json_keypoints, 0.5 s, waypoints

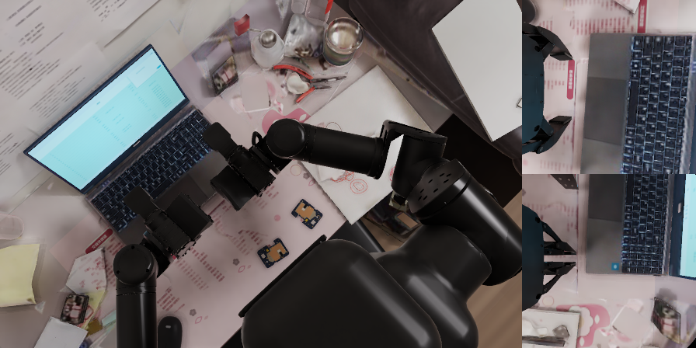R 331 -113 42, 10 0 -99, 0 -100 0, 13. L 335 91 19, 2 0 -100, 3 -100 0, 105. Camera 164 0 1205, 13 -12 -98, -70 -72 0
{"right": {"points": [318.6, -113.6, 160.9, 330.8, -96.8, 41.6, 330.7, -130.2, 41.5]}, "left": {"points": [333.0, 90.9, 138.7, 337.1, 28.5, 18.8, 332.9, 153.0, 18.6]}}

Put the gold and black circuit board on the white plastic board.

{"right": {"points": [290.9, -123.0, 163.1, 302.4, -94.8, 43.8, 303.7, -150.5, 43.7]}, "left": {"points": [329.2, 106.1, 145.6, 333.1, 43.4, 25.9, 329.4, 167.6, 25.3]}}
